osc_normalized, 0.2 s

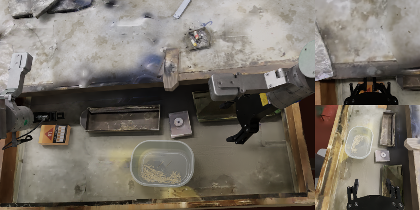R 393 -30 139, -11 59 -80, 98 18 0, 70. L 441 442 46, 38 2 -93, 4 -100 0, 15. Camera 145 1 845, 37 17 -91, 6 -99 -16

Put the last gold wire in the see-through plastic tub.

[0.000, 0.000, 0.000, 0.000, 0.000, 0.000, -1.00, 0.007, 0.000, -0.018, 0.000, 0.000, 0.000, 0.61]
